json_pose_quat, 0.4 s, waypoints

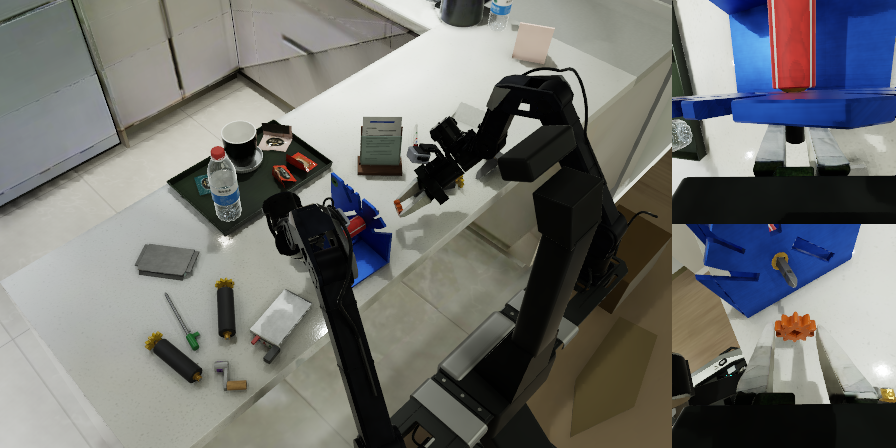R 385 -145 71, 29 80 -53, 86 -46 -22, 39. L 425 90 71, 23 -51 -83, -95 6 -30, 17. Camera -235 649 1148, 48 -45 -75, -69 -73 0
{"right": {"position": [0.385, -0.145, 0.071], "rotation": [0.327, -0.777, -0.401, -0.358], "gripper": 0.039}, "left": {"position": [0.425, 0.090, 0.071], "rotation": [0.086, 0.626, -0.723, 0.281], "gripper": 0.017}}

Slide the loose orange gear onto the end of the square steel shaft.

{"right": {"position": [0.400, -0.134, 0.074], "rotation": [0.337, -0.676, -0.507, -0.415], "gripper": 0.027}, "left": {"rotation": [0.089, 0.624, -0.723, 0.283], "gripper": 0.002}}
